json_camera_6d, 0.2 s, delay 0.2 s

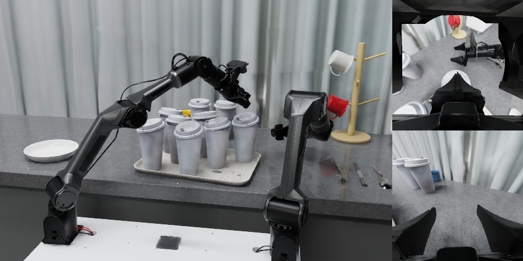R 323 2 1470, -33 2 94, 94 -7 33, 89. L 161 -91 1321, 67 48 56, 51 26 -82, 0. Camera 513, 0 -95 -30
{"right": {"position": [0.323, 0.002, 1.470], "rotation": [-0.077, -0.997, -0.004, 0.942, -0.074, 0.328], "gripper": 0.089}, "left": {"position": [0.161, -0.091, 1.321], "rotation": [0.538, -0.840, 0.068, 0.506, 0.258, -0.823], "gripper": 0.000}}

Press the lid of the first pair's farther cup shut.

{"right": {"position": [0.300, 0.037, 1.362], "rotation": [-0.086, -0.996, 0.005, 0.946, -0.080, 0.315], "gripper": 0.090}, "left": {"position": [0.161, -0.091, 1.321], "rotation": [0.537, -0.841, 0.067, 0.506, 0.257, -0.823], "gripper": 0.000}}
